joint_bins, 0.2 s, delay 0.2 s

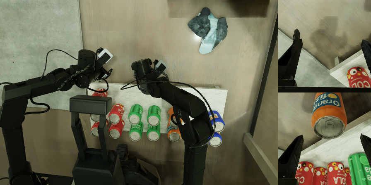R joints 38 98 -87 17 -27 60, 328 -121 150, -15 13 -98, -67 -74 1, 87. L joints -50 103 -100 11 43 31, 401 63 192, 11 -10 -99, -68 -73 0, 87. Camera 603 -185 1014, -37 10 -92, 3 -99 -11

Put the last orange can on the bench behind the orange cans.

127 127 130 127 128 128 221 128 128 128 128 128 128 223
